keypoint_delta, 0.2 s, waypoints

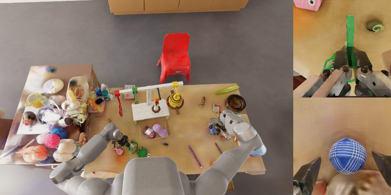R 542 1418 424, 0 100 -1, -4 1 100, 79. L -151 1379 288, 29 95 -12, 39 0 92, 8. Camera 1451, -1 89 46, 100 1 0

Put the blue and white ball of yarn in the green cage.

R500500501496501497496499507 L500500499496500494502500508
